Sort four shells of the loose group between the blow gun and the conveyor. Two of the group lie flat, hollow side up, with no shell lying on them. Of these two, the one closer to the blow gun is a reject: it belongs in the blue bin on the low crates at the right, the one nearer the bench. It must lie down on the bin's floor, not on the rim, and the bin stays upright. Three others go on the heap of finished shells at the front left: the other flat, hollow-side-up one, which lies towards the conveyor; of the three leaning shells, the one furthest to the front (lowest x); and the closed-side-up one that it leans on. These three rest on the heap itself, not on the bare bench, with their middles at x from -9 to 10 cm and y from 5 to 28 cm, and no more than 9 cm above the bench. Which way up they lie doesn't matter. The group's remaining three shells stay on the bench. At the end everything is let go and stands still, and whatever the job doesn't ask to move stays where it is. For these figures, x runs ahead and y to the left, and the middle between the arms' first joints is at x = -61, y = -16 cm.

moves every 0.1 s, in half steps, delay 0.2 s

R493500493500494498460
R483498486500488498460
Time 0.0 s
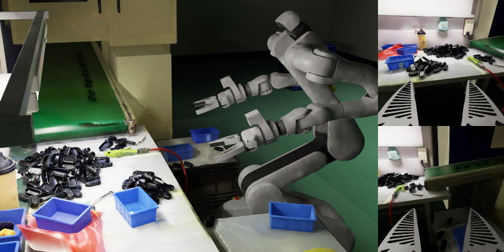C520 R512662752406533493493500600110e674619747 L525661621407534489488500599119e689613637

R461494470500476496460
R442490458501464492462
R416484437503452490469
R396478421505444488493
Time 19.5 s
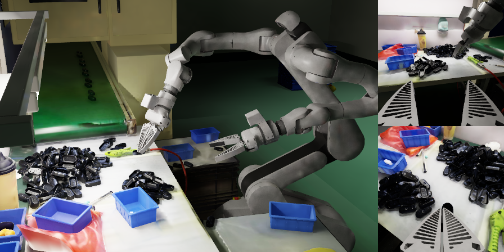C520 R461666627456580458426495568001e523593739 L525661621407534489488500599119e689613637

R573498363490478501499
R559500379490482501499
R551516399492484501499
R531528437496492502499e527532457
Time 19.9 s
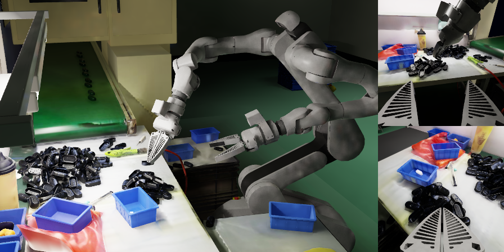C520 R474666599463575445416499555001e527599725 L525661621407534489488500599119e689613637

R520532462e523534470
R516528482
R511518491
R505508494
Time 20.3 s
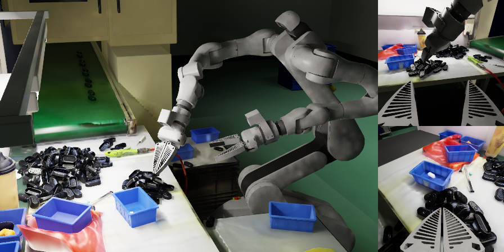C520 R477672593464574444415499553001e531602719 L525661621407534489488500599119e689613637

R502502496
R500498498498500500514
R500498498498500500514
R500500498500500500511
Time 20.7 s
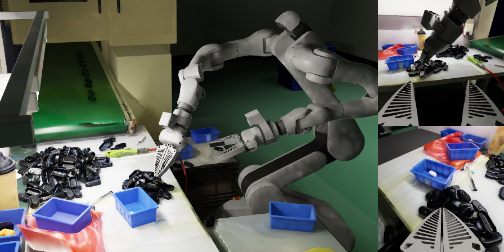C520 R478672592464574444415499553002e532603718 L525661621407534489488500599119e689613637

hold
hold
hold
hold
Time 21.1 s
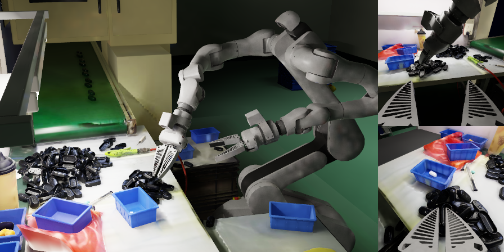C520 R478672592464574444415499553012e532603718 L525661621407534489488500599119e689613637

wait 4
R500488502
R500478500
R495460508
R493450513
R482466540500502498523
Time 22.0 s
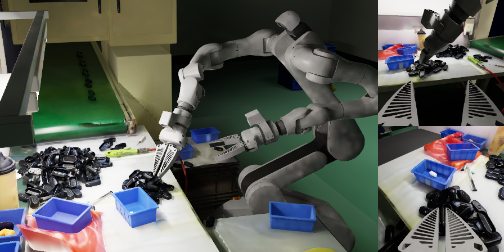C520 R478670593464575444415499553012e530602720 L525661621407534489488500599119e689613637

R473484564502502498523
R460494594504504498513
R454496610504504496500
R447498623504504496500e479512588
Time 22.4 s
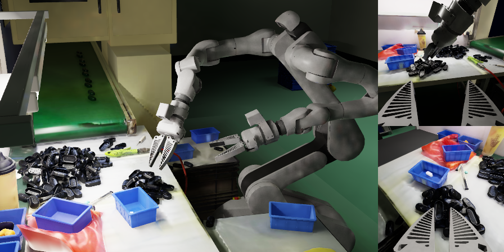C520 R473667607465576446416499554035e526600731 L525661621407534489488500599119e689613637

R448496627504504496500e487514587
R454512636507504495500
R452510634507504495500
R446502633505506494500
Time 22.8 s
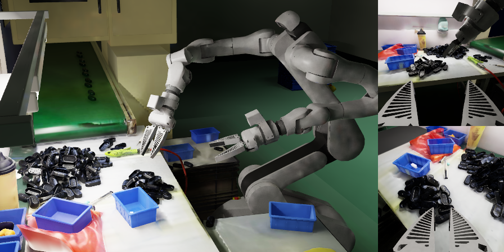C520 R464668632466580450417499555035e523600747 L525661621407534489488500599119e689613637

R444496633504506496500e504498577
R446498633506504499500e507498571
R454506632507504495500
R454506632505504494500
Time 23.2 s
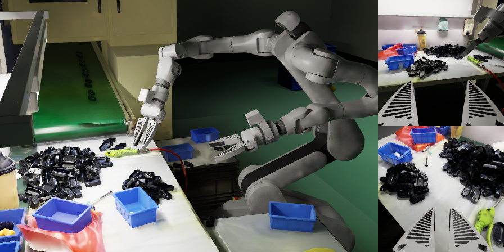C520 R454668658467582454418499557035e523598762 L525661621407534489488500599119e689613637

R448500633504506496500
R448500631506506497500
R451500624506504497500
R460496598
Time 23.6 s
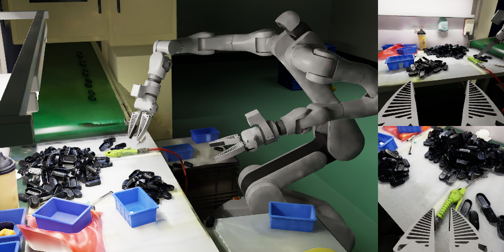C520 R446670680469585457419500559035e525596772 L525661621407534489488500599119e689613637

R466492575502504500500
R472492553
R477494544500502500500
R486494523
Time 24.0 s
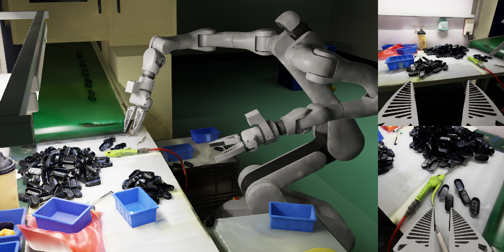C520 R440670697470587460420499560035e526593778 L525661621407534489488500599119e689613637

R489492505
R494492497
R496494498
R496496498
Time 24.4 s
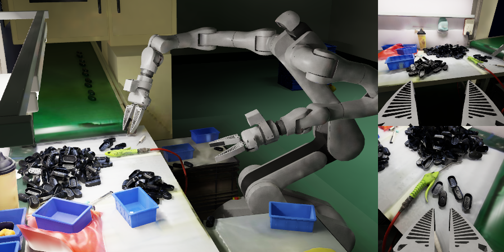C520 R439670700470587461420500560035e527593779 L525661621407534489488500599119e689613637

R496496498
R496496498
R496496498
R496496496
R498496498
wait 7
R495504493
R491510489
R481528474
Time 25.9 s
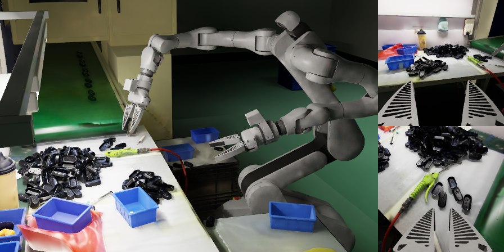C520 R437669699469586460420500560035e526593777 L525661621407534489488500599119e689613637

R474542463
R482554462
R487556467
R496550481
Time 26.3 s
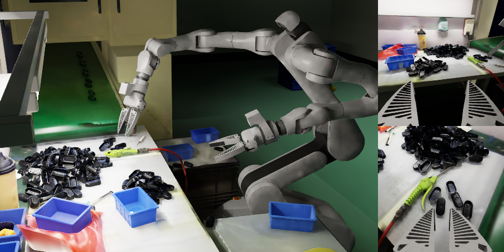C520 R432674694468586460420499561035e525595772 L525661621407534489488500599119e689613637

R501540490
R502530496
R504522498
R506514499
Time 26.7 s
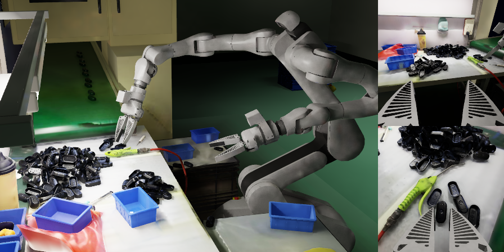C520 R431681691469586460420499560035e524598767 L525661621407534489488500599119e689613637

R506512501
R504510500
R504508500
R504508500
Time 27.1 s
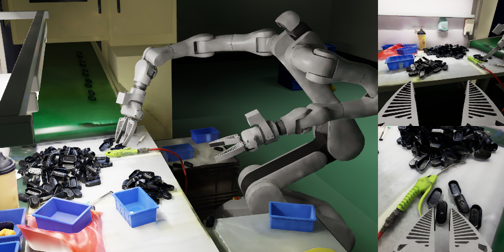C520 R431682691469586460420499560035e524599767 L525661621407534489488500599119e689613637

R504508502
R504508502
R504508502
R504508502
R504508502
R504508500
R502504500
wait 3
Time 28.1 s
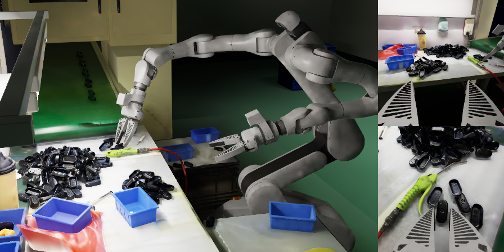C520 R431683691469586460420500560034e524599767 L525661621407534489488500599119e689613637

R502502500500500500495
R502502500500500500495
R500502500500500500494
R500500500500500500494
R500500500500500500494
R500500500500500500494
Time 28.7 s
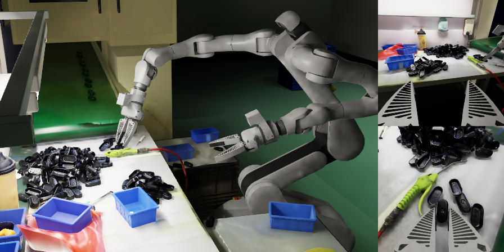C520 R431683691469586460420500560026e524599767 L525661621407534489488500599119e689613637

R500500500500500500495
R500500500500500500495
R500496504500500500507
R499494510
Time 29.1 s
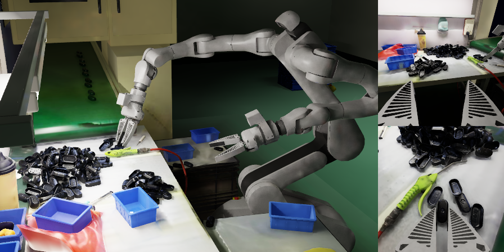C520 R431683691469586460420500560025e524599767 L525661621407534489488500599119e689613637

R499482508
R498470504
R503450492
R508432479
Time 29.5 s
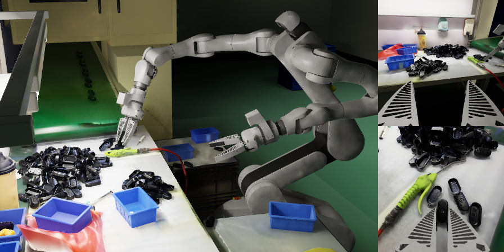C520 R432680692470587460420500560025e524597768 L525661621407534489488500599119e689613637

R505440474
R505458474
R504478484
R501484492
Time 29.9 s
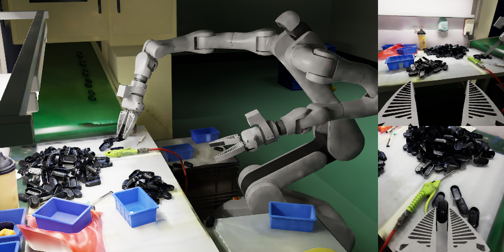C520 R433673689470587460420500560025e523594767 L525661621407534489488500599119e689613637

R498488498
R498490498
R498490496
R500490496
R500490498
R498490498
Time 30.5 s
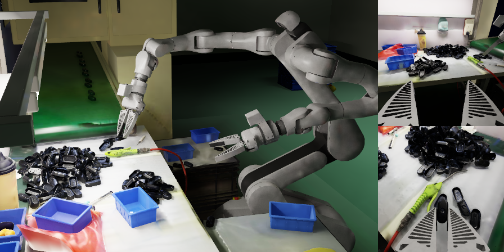C520 R433672688470587460420500560025e523593766 L525661621407534489488500599119e689613637

R498490498
R498490498
R498490498
R498490498
R498490498
R498494500
R498496500
hold
